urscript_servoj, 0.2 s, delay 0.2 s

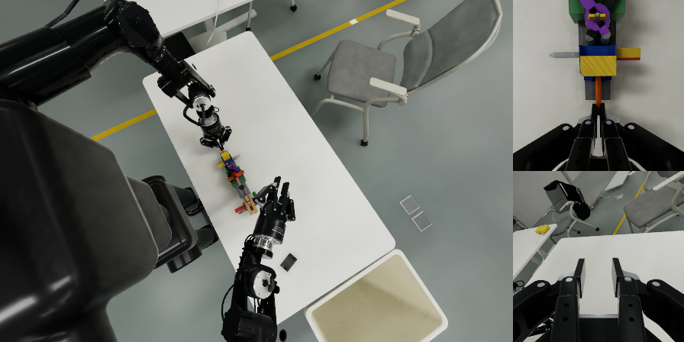R joints 41 -44 2 98 96 24 0, 389 -84 273, 66 69 -29, 48 -69 -54, 31. L joints -70 18 42 -68 -53 1 21, 284 188 42, -2 -32 -95, -100 1 1, 6. Camera 280 -142 846, 11 21 -97, 89 -46 0
servoj([0.7147, -0.7765, 0.0408, 1.7146, 1.6764, 0.4244, -0.0025]) # right
rq_move(165) # right
servoj([-1.2288, 0.3146, 0.7306, -1.1898, -0.9225, 0.0207, 0.3723]) # left
rq_move(238) # left

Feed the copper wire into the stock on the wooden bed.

rq_move(163) # right
servoj([-1.2346, 0.3037, 0.7288, -1.1999, -0.9282, 0.0431, 0.3635]) # left
rq_move(255) # left
